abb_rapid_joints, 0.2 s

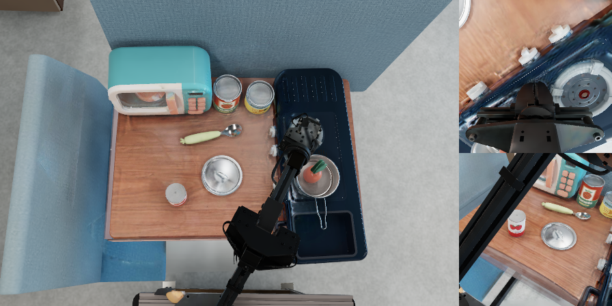R joints -26 40 -17 1 64 94, 389 -193 57, -1 -4 -100, 86 -51 1, 0. Camera 147 3 911, 26 -6 -96, 2 -100 6
MoveAbsJ [-26.1,40.1,-17.0,1.3,64.4,94.3], vmax, fine, tool0;
g_MoveTo 0.0;

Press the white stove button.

MoveAbsJ [-25.7,41.7,-17.0,1.3,63.9,93.9], vmax, fine, tool0;
